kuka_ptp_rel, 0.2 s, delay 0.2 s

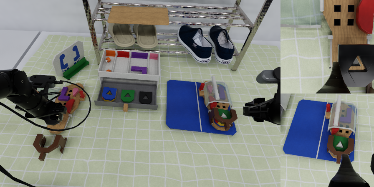R joints 4 54 -42 1 39 -1, 270 -278 204, 65 6 -76, 9 -100 0, 31. L joints 3 86 -47 -4 41 9, 293 314 65, 22 -2 -98, -4 -100 1, 51. Camera -20 18 579, 64 1 -77, 5 -100 2

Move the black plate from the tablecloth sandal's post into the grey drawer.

R: GRIP(31.5)
L: PTP_REL {A1 -6.45, A2 6.74, A3 -10.35, A4 1.77, A5 3.64, A6 -5.49}
L: GRIP(10.8)
